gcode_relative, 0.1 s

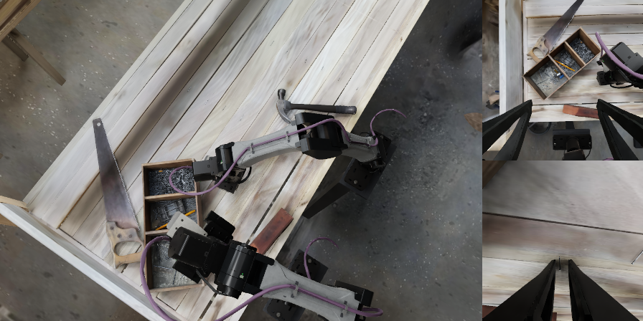R 331 58 13, -2 -1 -100, 15 -99 1, 17. L 277 270 314, 48 -1 -88, -1 -100 0, 90. Camera 162 256 1169, 15 -22 -96, -84 -55 0

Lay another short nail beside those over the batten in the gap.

T1 G91 G1 X-0.6 Y-1.0 Z-2.9 A-0.3 B0.2 C0.0 S15.0
